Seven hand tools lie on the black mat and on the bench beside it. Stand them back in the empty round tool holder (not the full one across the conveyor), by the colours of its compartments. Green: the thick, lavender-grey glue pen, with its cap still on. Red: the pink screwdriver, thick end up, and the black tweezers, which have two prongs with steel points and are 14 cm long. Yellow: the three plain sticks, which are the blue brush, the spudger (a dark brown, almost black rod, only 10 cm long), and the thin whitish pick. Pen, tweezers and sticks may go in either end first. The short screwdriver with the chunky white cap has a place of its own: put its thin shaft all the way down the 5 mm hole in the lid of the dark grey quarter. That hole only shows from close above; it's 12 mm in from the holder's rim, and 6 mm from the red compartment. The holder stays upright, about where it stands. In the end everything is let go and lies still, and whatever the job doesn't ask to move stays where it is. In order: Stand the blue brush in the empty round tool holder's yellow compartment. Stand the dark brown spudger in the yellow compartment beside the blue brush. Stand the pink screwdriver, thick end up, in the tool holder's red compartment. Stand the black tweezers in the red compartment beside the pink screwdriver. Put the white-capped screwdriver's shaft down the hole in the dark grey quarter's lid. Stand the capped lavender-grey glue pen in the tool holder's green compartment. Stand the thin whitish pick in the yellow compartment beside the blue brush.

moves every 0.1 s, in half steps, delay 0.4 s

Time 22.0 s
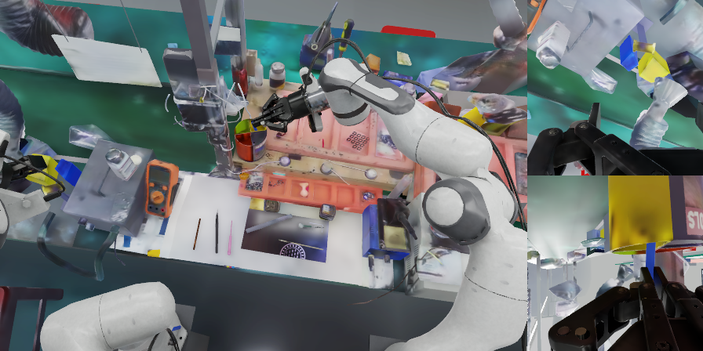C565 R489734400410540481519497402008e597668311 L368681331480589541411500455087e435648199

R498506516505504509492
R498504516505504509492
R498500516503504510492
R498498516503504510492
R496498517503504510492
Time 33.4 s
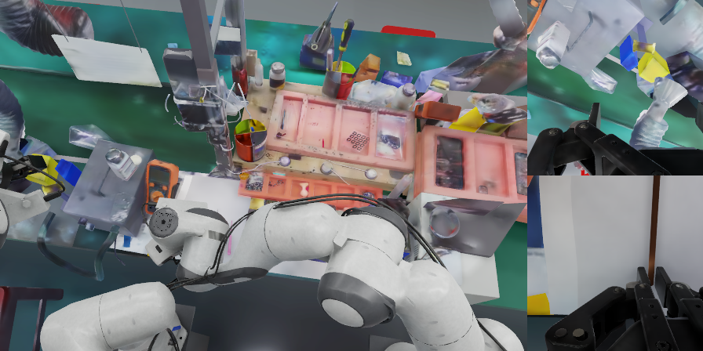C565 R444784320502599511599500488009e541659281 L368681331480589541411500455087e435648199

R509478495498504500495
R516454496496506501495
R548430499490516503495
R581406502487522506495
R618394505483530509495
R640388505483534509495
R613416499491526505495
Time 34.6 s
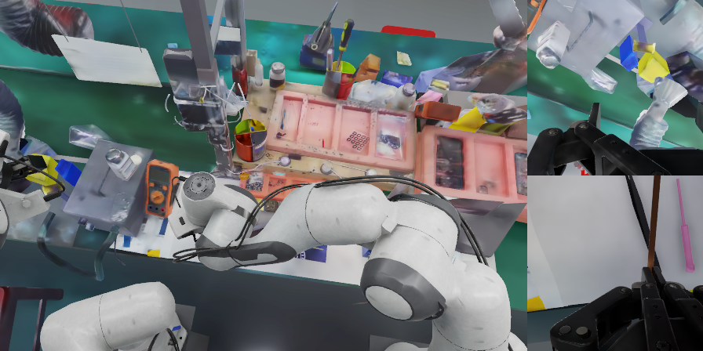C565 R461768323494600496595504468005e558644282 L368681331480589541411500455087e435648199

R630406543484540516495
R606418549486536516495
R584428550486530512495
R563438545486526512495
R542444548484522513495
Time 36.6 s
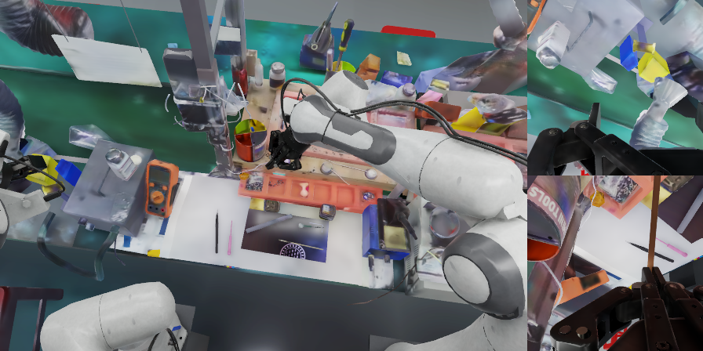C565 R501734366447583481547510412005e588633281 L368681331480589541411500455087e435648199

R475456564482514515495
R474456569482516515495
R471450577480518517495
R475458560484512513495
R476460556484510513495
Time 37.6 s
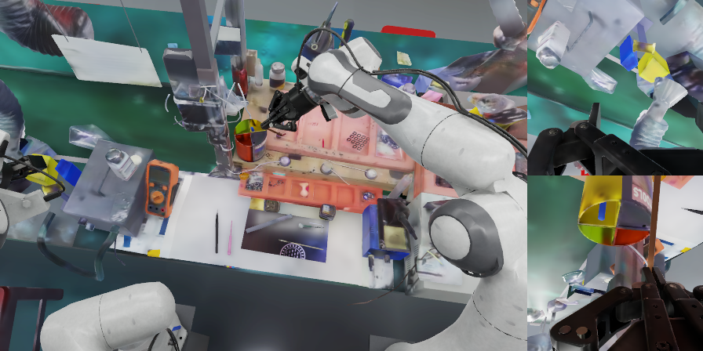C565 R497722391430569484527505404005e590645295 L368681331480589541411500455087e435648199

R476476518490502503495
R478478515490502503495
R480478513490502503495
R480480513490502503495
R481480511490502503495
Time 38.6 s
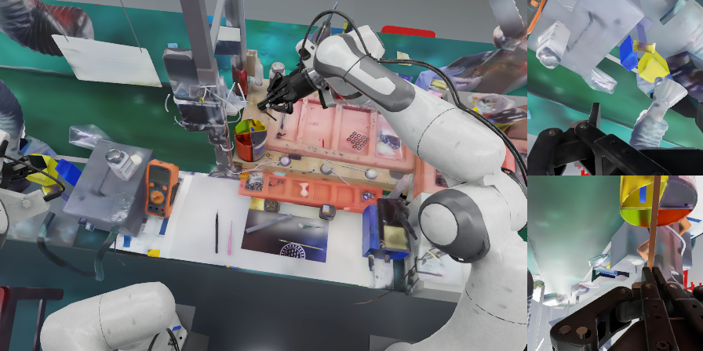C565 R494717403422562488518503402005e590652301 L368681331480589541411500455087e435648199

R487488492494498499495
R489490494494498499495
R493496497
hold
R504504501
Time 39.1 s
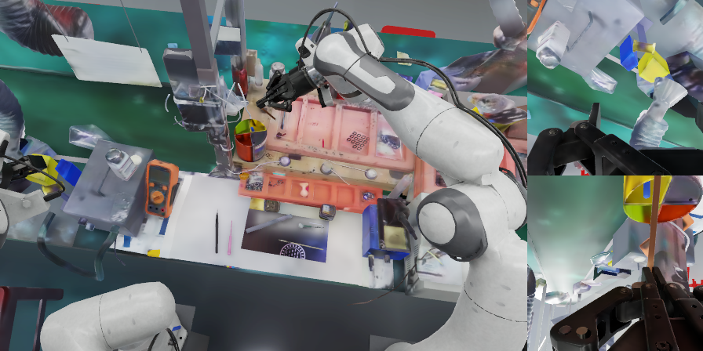C565 R493716403422561487517502401005e589653302 L368681331480589541411500455087e435648199

R504504501
R504502499
hold
hold
hold
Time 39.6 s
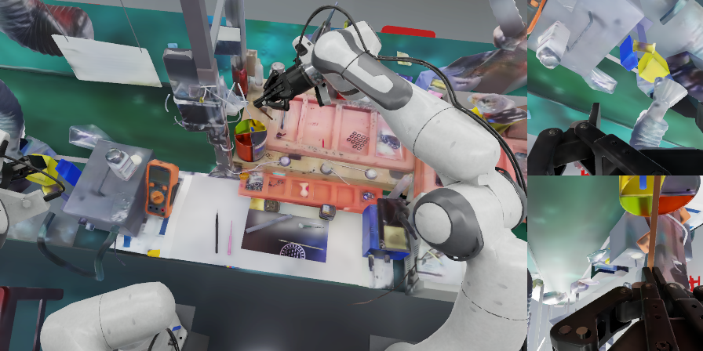C565 R492715403422561485518499402005e588654303 L368681331480589541411500455087e435648199

R498498498499500506495
R495498497498500516495
R491496497496500529495
R490494498494498541495
R491498497495498551495
R491500495494498557495
R493516497495498551495
R492530499497500545495
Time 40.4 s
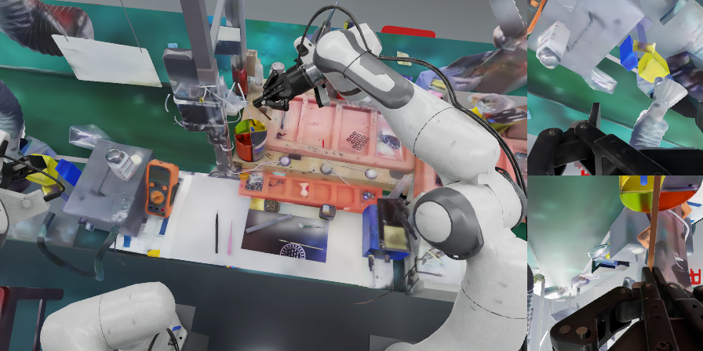C565 R491714403419556485517498402005e589655304 L368681331480589541411500455087e435648199

R494548501500500530495
R496558501501500520495
R502558500504500514495
R505548503504502512495
R507538505505502509495
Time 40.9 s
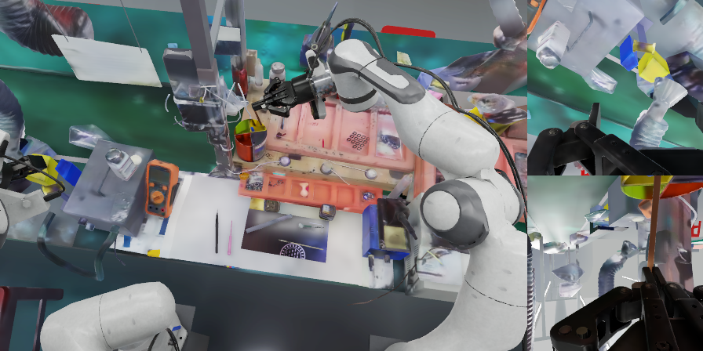C565 R490719403407532482518497402005e595663308 L368681331480589541411500455087e435648199

R507530507505504509495
R507524507507504507495
R505520507507504507495
R505516507507504505495
R505512507507504505495
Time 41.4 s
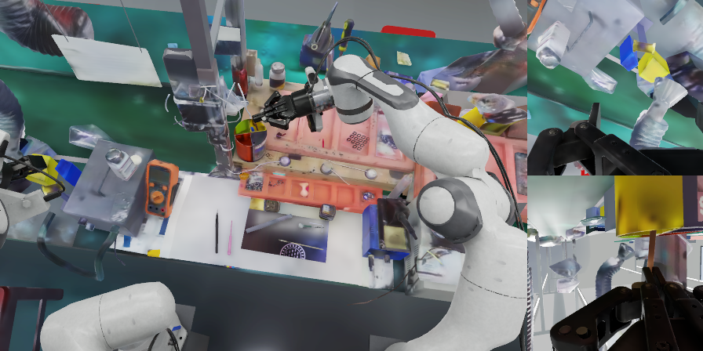C565 R490731401406528480520497402005e596670312 L368681331480589541411500455087e435648199

R505512507507504505495
R507514507507504505495
R507516507507504505495
R505512507505506503495
R505506507505506503495
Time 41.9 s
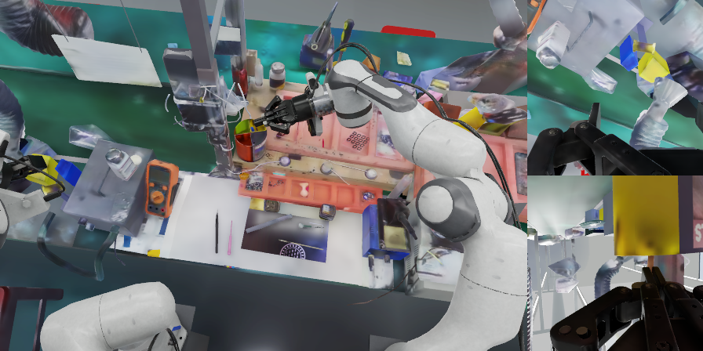C565 R490735401406527480520497402005e597672312 L368681331480589541411500455087e435648199

R503500508507504503495
R503496508507504503495
R503496508507504503495
R503496508507504503495
R503496506505504503495
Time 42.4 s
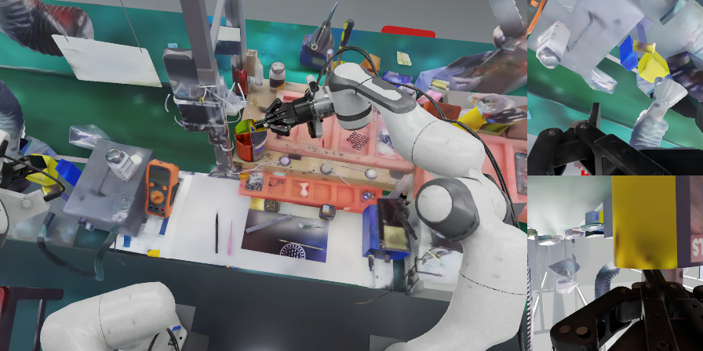C565 R491738401406526480520497402005e597674313 L368681331480589541411500455087e435648199

R502496502
hold
R499498494
R499498494
R499498494
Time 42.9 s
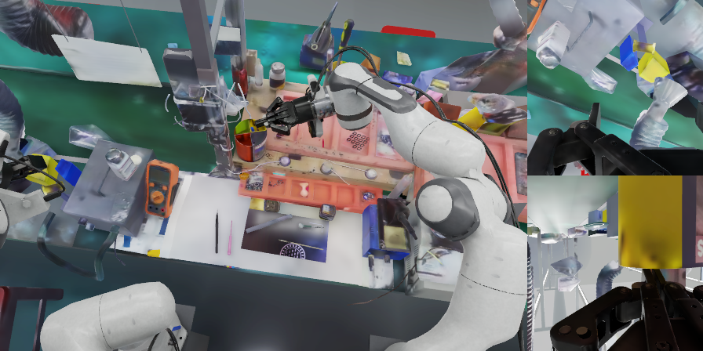C565 R491738402405526482519499402005e597674313 L368681331480589541411500455087e435648199

R499498496
hold
hold
hold
R502498500500500500514
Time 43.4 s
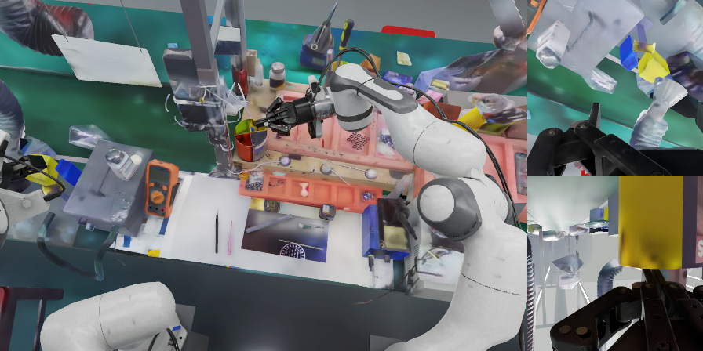C565 R491738402405525482518500402005e598673313 L368681331480589541411500455087e435648199

R502498500500500500510
R502498500500500500509
hold
R512490496501498496500
R523478493501496494500
R530478473506488483500
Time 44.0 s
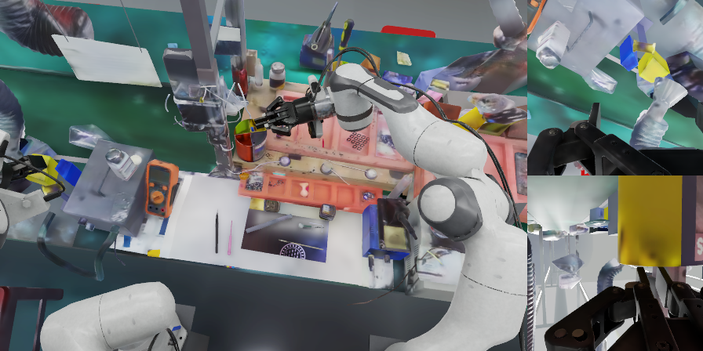C565 R491737402405525482518500402015e598673313 L368681331480589541411500455087e435648199

R535482452508480473500
R538492428511472462500
R536498416511470454500
R535502410513470450500
R535506408515470449500
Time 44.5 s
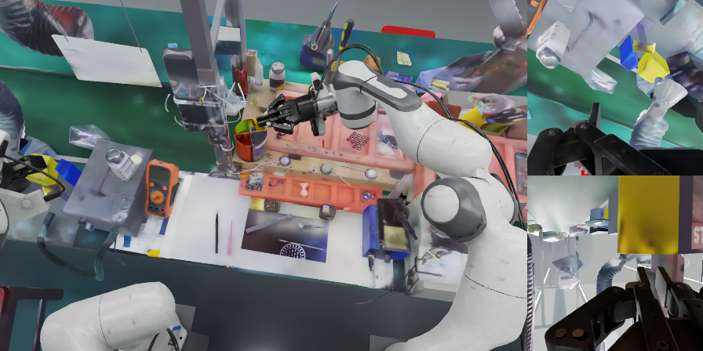C565 R493735401406528482519502402014e599670311 L368681331480589541411500455087e435648199

R531510406515470449500
R531514406517470449500
R528520405519470449500
R524524405521470450500
R520532404523472452500
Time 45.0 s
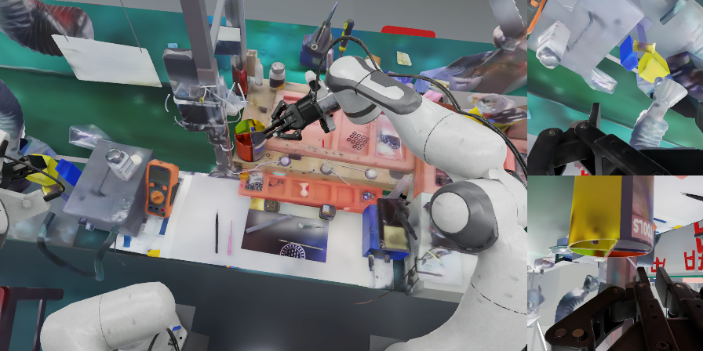C565 R498734388419551471537506407014e597657305 L368681331480589541411500455087e435648199

R514538407525474454500
R509544410528474457500
R505548412530474459500
R504536435524480468500
R503538437524482470500
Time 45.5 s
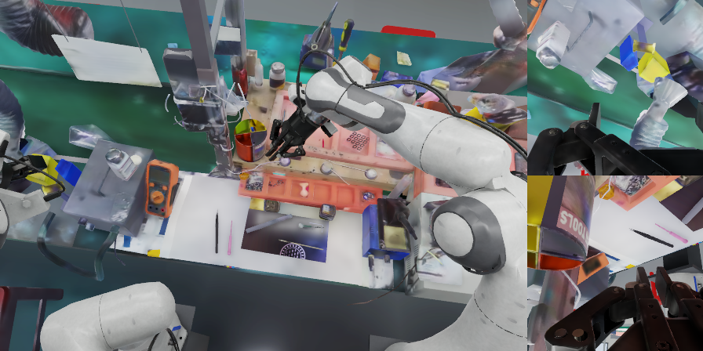C565 R502737371442574465556505417014e591644295 L368681331480589541411500455087e435648199

R501540439526482472500
R498538448524484474500
R489540441524482474500
R485542440526482474500
R482540444527482476500
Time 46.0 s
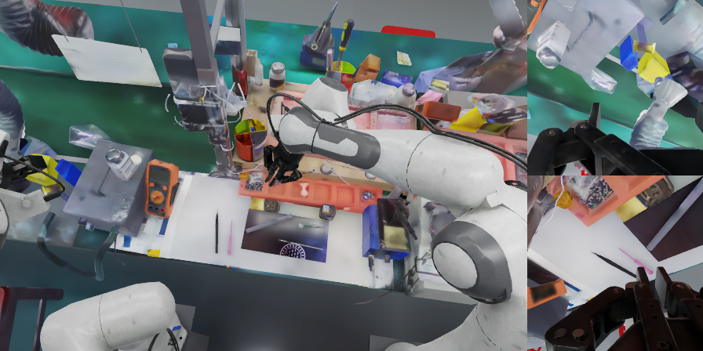C565 R502746356462588470569505428014e585636285 L368681331480589541411500455087e435648199

R477542441529482476500
R475544439529480477500
R474536447527482480500
R469536444529482479500
R463536445533480479500
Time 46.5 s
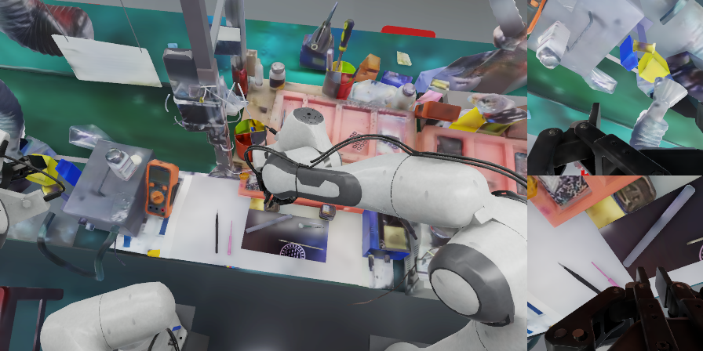C565 R501755343479595479578504438014e581632278 L368681331480589541411500455087e435648199

R465528455528484484500
R454526450532480485500
R450526451534478485500
R457518466529482490500
R446516462531480489500
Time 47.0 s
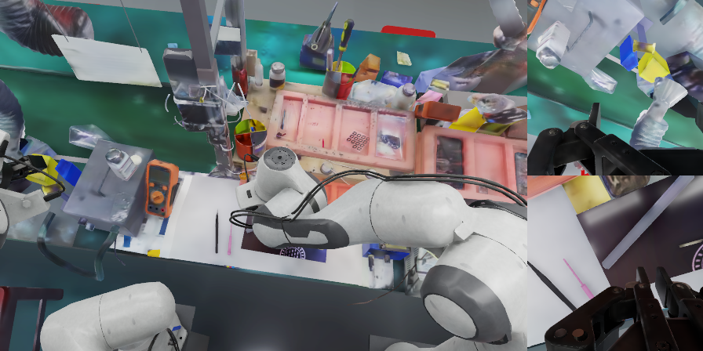C565 R498765331494600493587502450014e575631273 L368681331480589541411500455087e435648199

R440516462535478489500
R427516460541474488500
R416518454543470490500
R411518457541470492500
R414518466538474494500
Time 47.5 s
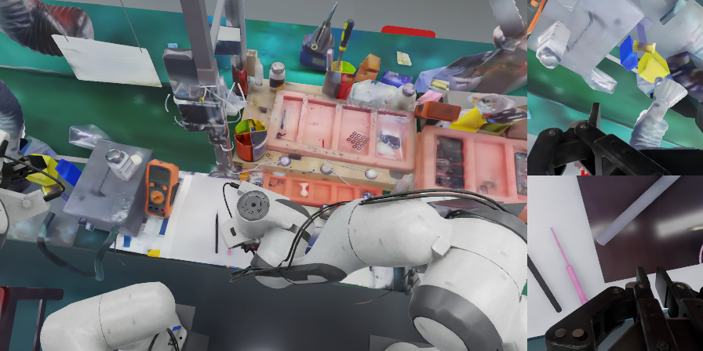C565 R494771321503600509593500464014e569631269 L368681331480589541411500455087e435648199

R424516479532480495500
R432512492528484496500
R435510500524488498500
R438508503522490499500
R440508505520492499500
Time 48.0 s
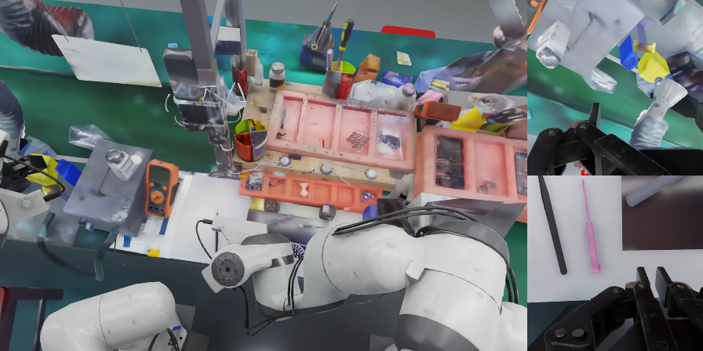C565 R485773311506594533599500483014e561632264 L368681331480589541411500455087e435648199

R444508506518494501500
R446508506516494502500
R446508506516494502500
R446506504516494502500
R446506506517496504500
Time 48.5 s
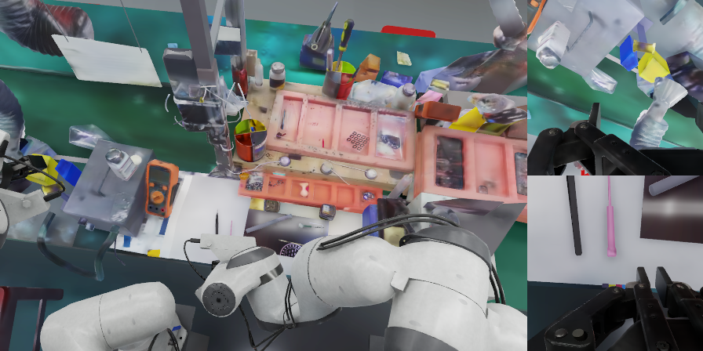C565 R480774307505590543600498492014e557633262 L368681331480589541411500455087e435648199

R451504507513498504500
R455504511511500504500
R459504512509502503500
R460504514509502503500
R459504512509502505500
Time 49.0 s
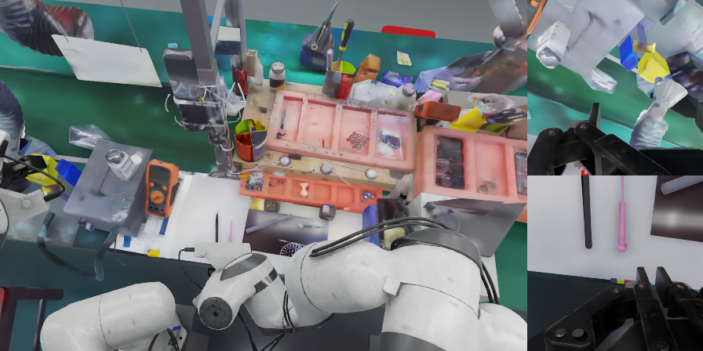C565 R477775306504588548600497497014e555634262 L368681331480589541411500455087e435648199

R463504510507502505500
R471502508
R483500507
R493498505
R498496502
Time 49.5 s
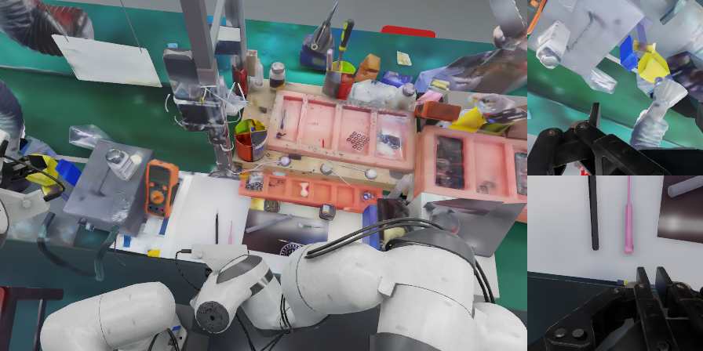C565 R475775306503586551600498497014e553635262 L368681331480589541411500455087e435648199

R504496499
R504496497
R504496497
R504496497
R504496497
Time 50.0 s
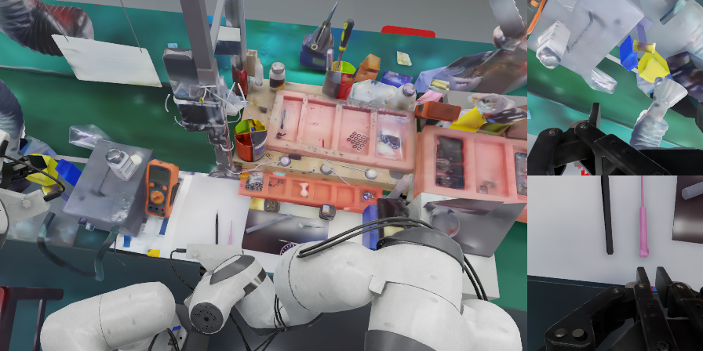C565 R472776308502585552600499496014e551637263 L368681331480589541411500455087e435648199

R504496497
R504496497
R504496497
R504496497
R504496497
R506496497
R504496497
R504498497
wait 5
R499506522500500500511
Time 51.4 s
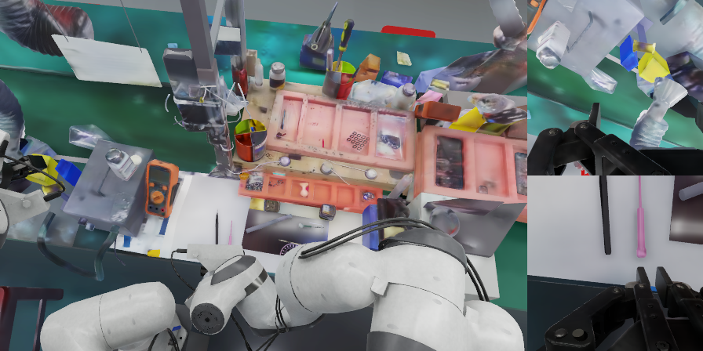C565 R472775307502585552600499496014e552636262 L368681331480589541411500455087e435648199

R498510541500500500511
R499510547498500500508
R495518551
R489526546
R486532541496494501500
R482532531496494501500
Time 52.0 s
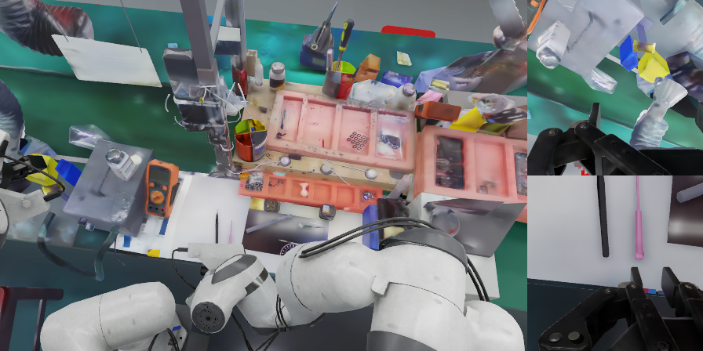C565 R473775309503585552600499495026e552636262 L368681331480589541411500455087e435648199

R483534521496494499500
R482534517496494499500
R482536513498494500500
R482534513498494500500
R484534513
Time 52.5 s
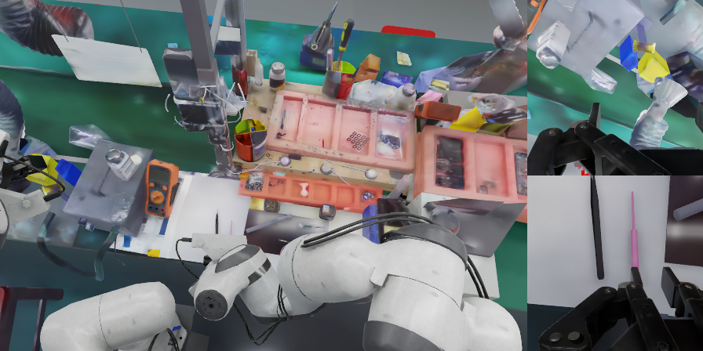C565 R474777315503585552600500494026e552637265 L368681331480589541411500455087e435648199

R484532513
R484530513
R484528513
R483526511
R483522511
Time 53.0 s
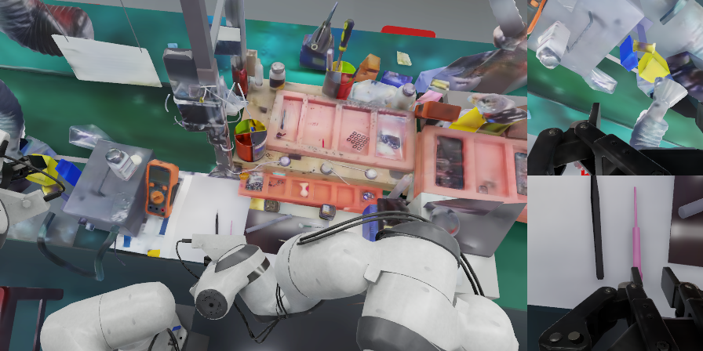C565 R474779315504585552600498496026e550639266 L368681331480589541411500455087e435648199

R483520511
R483520511
R483520511
R487518508
R491514505
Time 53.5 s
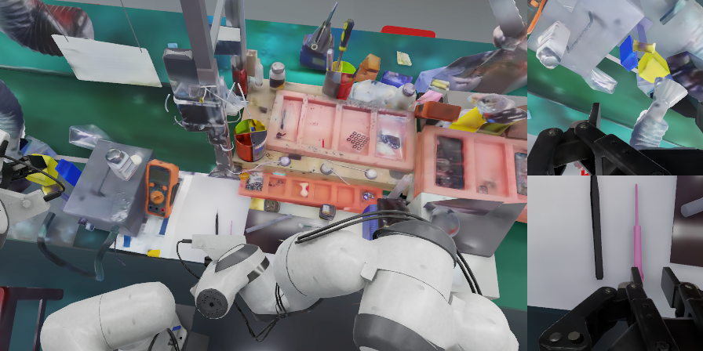C565 R474781315504585552600498496026e549640267 L368681331480589541411500455087e435648199

R494508501
hold
R500500500
hold
hold
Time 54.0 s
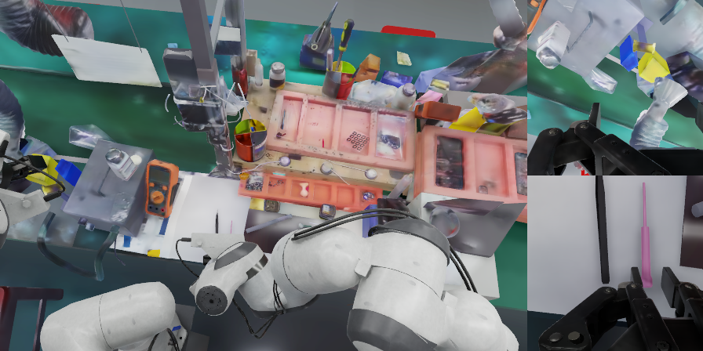C565 R472783317502586551600499497026e548642268 L368681331480589541411500455087e435648199

hold
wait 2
R504500497500500500474
R504500497500500500474
R504498497500500500478
R506498497500500498488
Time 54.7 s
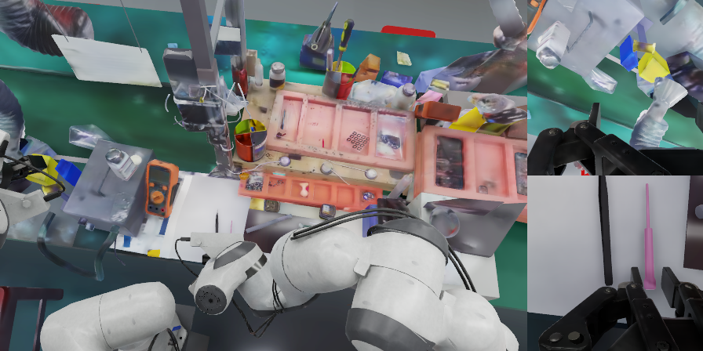C565 R472783317502586552600500497026e548642268 L368681331480589541411500455087e435648199

R506498497500500498490
R506498497500500498490
R510474499496504499490
R514452500494506499490
R531424503484514500490
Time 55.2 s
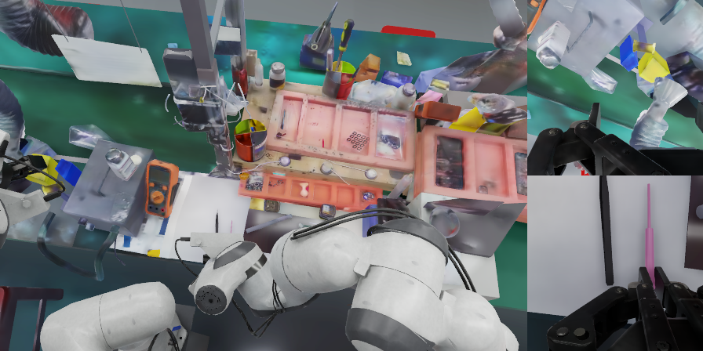C565 R472783317502586552600500497010e548642268 L368681331480589541411500455087e435648199

R548400507474520502490
R562384511468526505490
R575378513465528507490
R578382509463528510490
R581388502463528512490
R581394500464528514490
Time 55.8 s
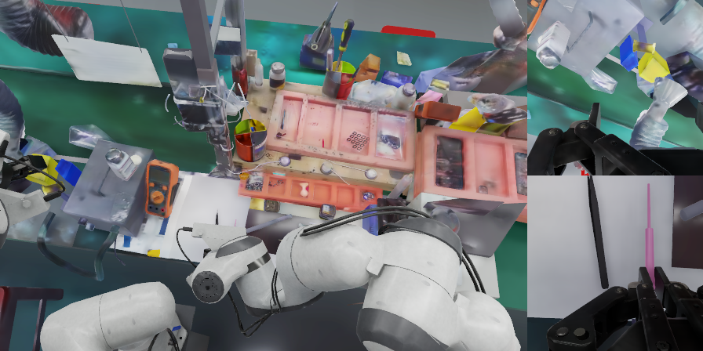C565 R474777317505590543599501487010e553638267 L368681331480589541411500455087e435648199

R581398498464528514490
R575400503464528514490
R570402506464528515490
R561404513464526519490
R553408518465526521490
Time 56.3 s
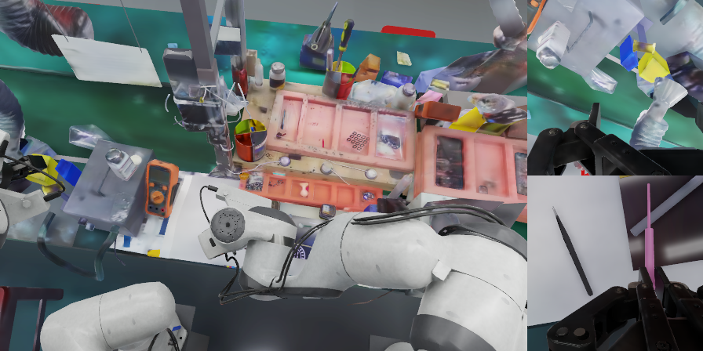C565 R485758322503598519593504464010e568628262 L368681331480589541411500455087e435648199

R545410528465524523490
R534410537465524525490
R523412549464524528490
R514414556464524530490
R504418568465522534490
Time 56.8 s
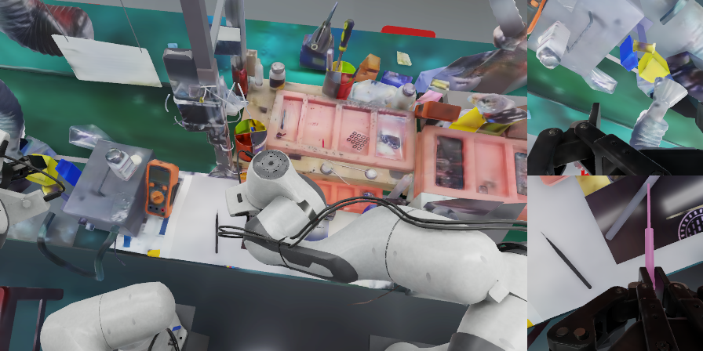C565 R497743326494600498582504443010e578623255 L368681331480589541411500455087e435648199

R495422578465522536490
R484434583467518535490
R476442586469516535490
R473454575474510532490
R469456575476510532490
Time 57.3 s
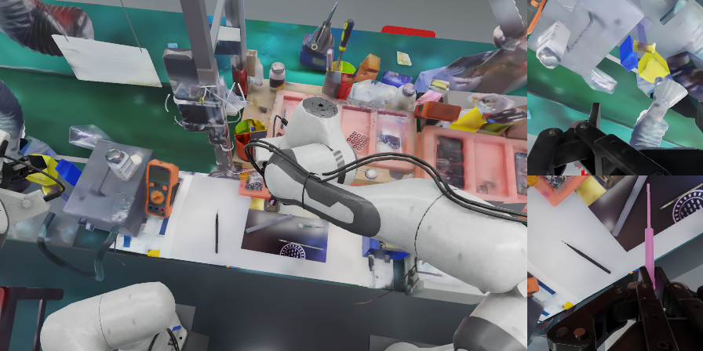C565 R505729338476595482567503426010e582623257 L368681331480589541411500455087e435648199

R469452577477512534490
R470454569480510531490
R471452577481512533490
R470450581481514537490
R472454569483512533490
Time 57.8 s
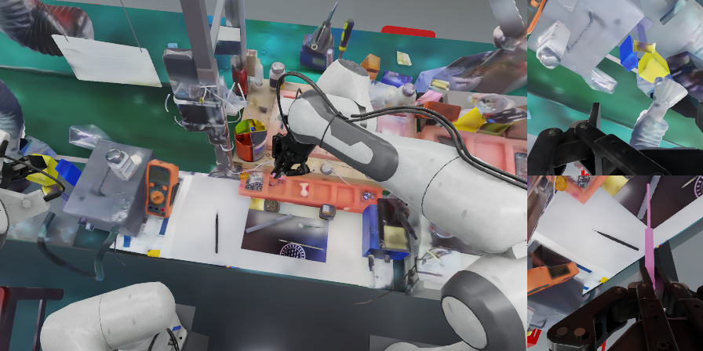C565 R505721353457586473554500416010e583626268 L368681331480589541411500455087e435648199

R471458575483514535490
R468458582484516539490
R469462565485512533490
R468468568485514537490
R463470566487516536490
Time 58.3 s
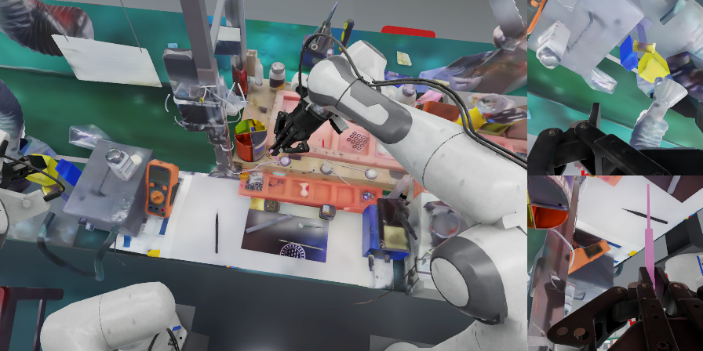C565 R503716367440575472543500409010e584632278 L368681331480589541411500455087e435648199

R462472560489514534490
R464476556493512531490
R465476552496512529490
R466478545498510529490
R470478541500508524490
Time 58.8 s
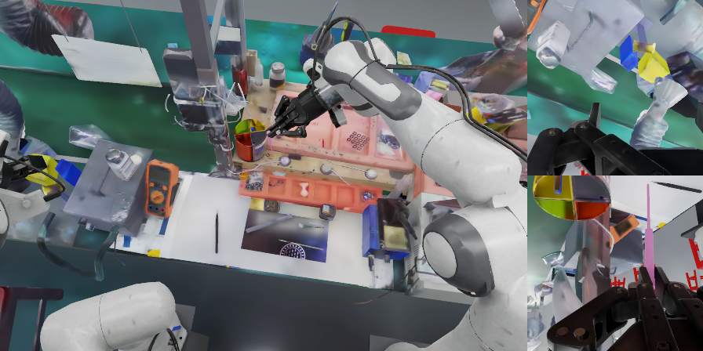C565 R500714380425561475530498405010e585638287 L368681331480589541411500455087e435648199

R472476532503506522490
R476476530505504519490
R476476528505504519490
R478476528505504519490
R478478528505504521490
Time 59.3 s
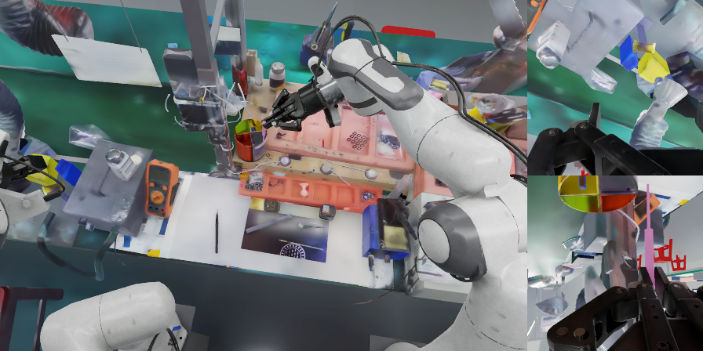C565 R497715387417551479522496403010e586642292 L368681331480589541411500455087e435648199

R480478525507502519490
R483478519507500517490
R484476515508498513490
R486474512508498513490
R485472510508498513490
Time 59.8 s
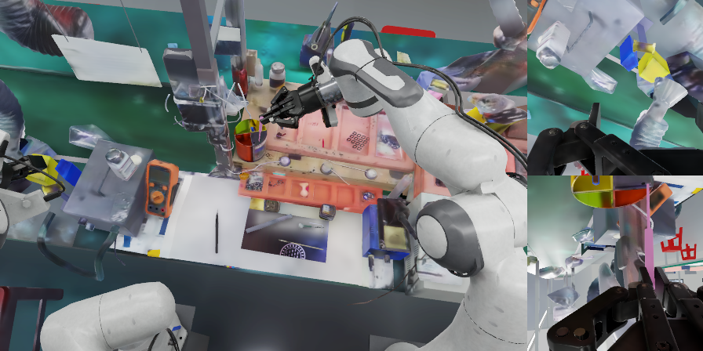C565 R495715390413546482518495402010e586644294 L368681331480589541411500455087e435648199

R487474508508498511490
R491480507507498509490
R495488505505498505490
R496494503
hold
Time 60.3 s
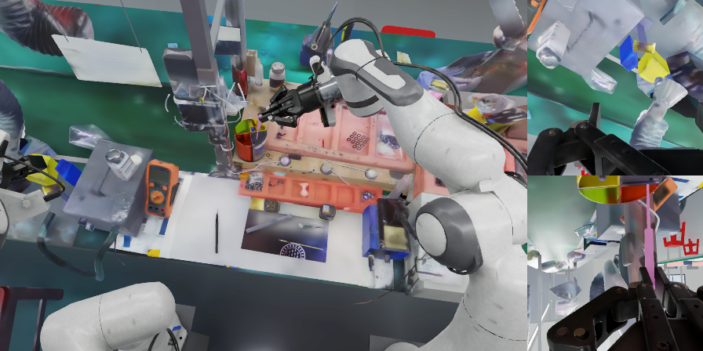C565 R494714392411543483517496402010e587645295 L368681331480589541411500455087e435648199

hold
hold
hold
hold
hold
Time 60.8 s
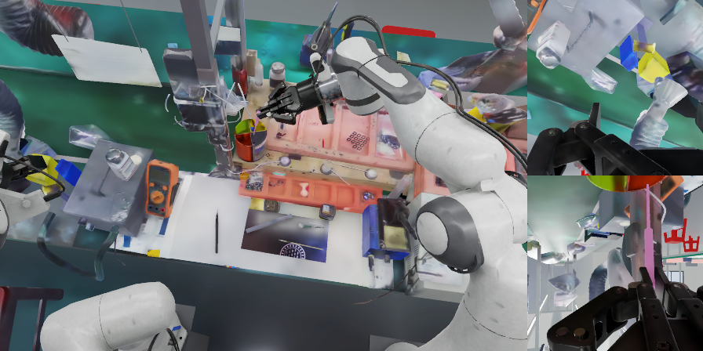C565 R493712393410541483518500402010e587646296 L368681331480589541411500455087e435648199

R487500496
R475502494
R463512493
R457524496
R462546502501502494490
R469562507501502492490
R471572508505502479490
R471578506507502469490
R472576504509500464490
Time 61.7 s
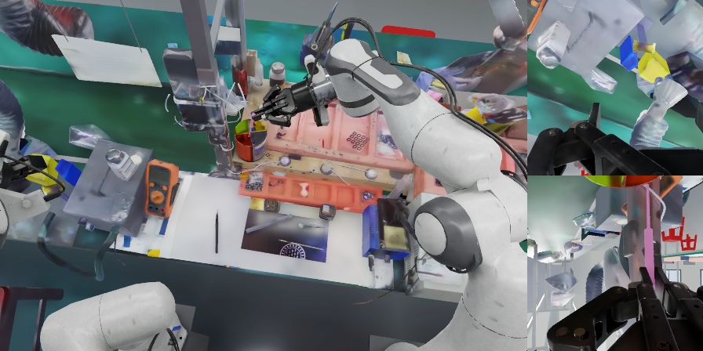C565 R489713391410540482519499402010e586647296 L368681331480589541411500455087e435648199

R474566500507502465490
R482554501503502469490
R493538505502504475490
R501534506499504482490
R507532507500504486490
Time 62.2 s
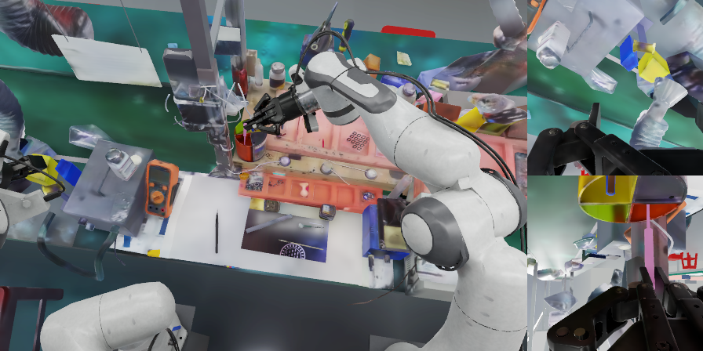C565 R483726391415550484519501402010e582649298 L368681331480589541411500455087e435648199

R507534505500504486490
R507534505500504488490
R504528501500502488490
R504528499501502490490
R506528499501502490490
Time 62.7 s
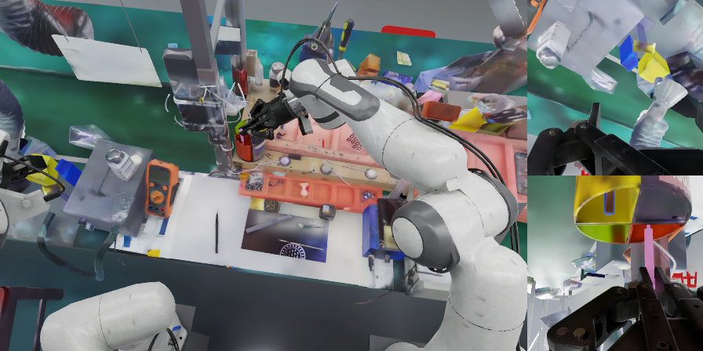C565 R481731391420557485519501402010e578650298 L368681331480589541411500455087e435648199

R506528499501502490490
R506524499501502490490
R506518499501502490490
R506514499501502490490
R506512499503502491490
